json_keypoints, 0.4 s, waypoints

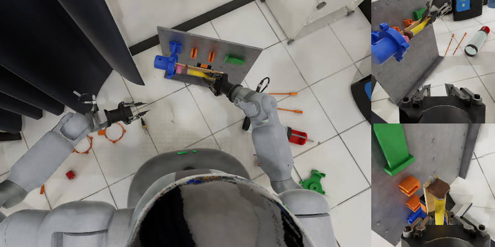R 497 -79 323, 63 56 -54, -74 22 -63, 20. L 384 167 286, 34 -77 -54, -94 -29 -17, 29. Camera 123 19 1268, 18 -1 -98, -6 -100 0
{"right": {"points": [421.3, -145.4, 388.4, 511.6, -83.1, 336.0, 482.0, -74.2, 310.7]}, "left": {"points": [343.9, 259.1, 351.1, 361.3, 159.8, 281.6, 407.1, 174.0, 289.9]}}

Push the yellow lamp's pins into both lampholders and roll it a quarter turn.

{"right": {"points": [397.0, -135.1, 356.5, 498.0, -76.1, 327.7, 489.3, -73.3, 309.9]}, "left": {"points": [343.9, 259.1, 351.0, 361.1, 159.8, 281.5, 407.3, 174.1, 289.8]}}
